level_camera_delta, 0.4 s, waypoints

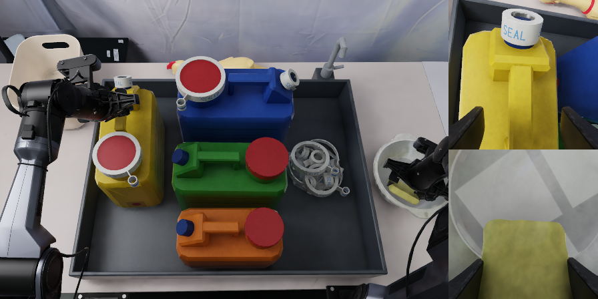R 481 857 294, 1 100 1, 84 0 -54, 62. L -231 646 403, 16 87 47, 98 -20 6, 61. Camera 920, 1 91 42, 100 -1 0

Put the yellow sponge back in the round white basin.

R500509497499502501495 L500500500500500500501
